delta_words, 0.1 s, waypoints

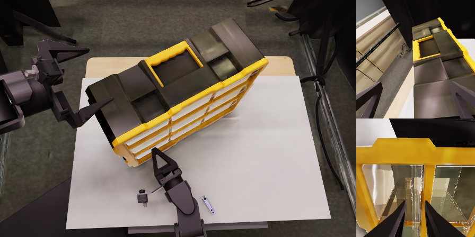R -39 678 133, -52 0 86, -1 -100 -1, 27. L -141 401 223, 76 35 55, 46 31 -83, 99. Camera 776, 4 94 33, 100 -4 0

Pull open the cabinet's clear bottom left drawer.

R up 1 away 3 cw 1 close 1
